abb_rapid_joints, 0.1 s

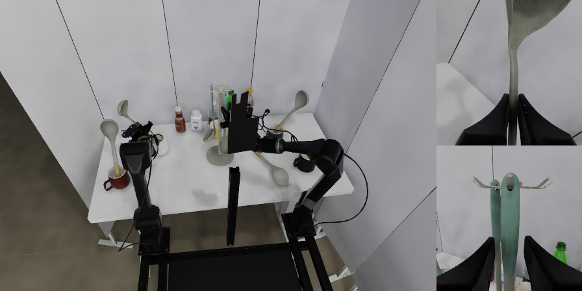R joints 51 81 -53 43 -41 -42, 347 -35 345, 90 42 13, 42 -91 2, 31. L joints 2 105 -50 -22 -50 -23, 500 381 161, 95 30 -8, 29 -76 58, 9. Camera -544 105 1044, 69 -8 -71, -12 -99 0
T_ROB_R: MoveAbsJ [50.7,80.7,-52.6,42.6,-41.0,-42.3], vmax, fine, tool0;
T_ROB_R: g_MoveTo 31.0;
T_ROB_L: MoveAbsJ [2.5,105.4,-50.3,-21.6,-49.7,-23.4], vmax, fine, tool0;
T_ROB_L: g_MoveTo 8.6;

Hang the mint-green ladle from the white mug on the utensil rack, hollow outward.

T_ROB_R: MoveAbsJ [51.9,78.8,-50.5,44.0,-41.8,-43.5], vmax, fine, tool0;
T_ROB_R: g_MoveTo 32.2;
T_ROB_L: MoveAbsJ [3.6,97.1,-55.7,-26.0,-38.3,-17.4], vmax, fine, tool0;
T_ROB_L: g_MoveTo 0.0;
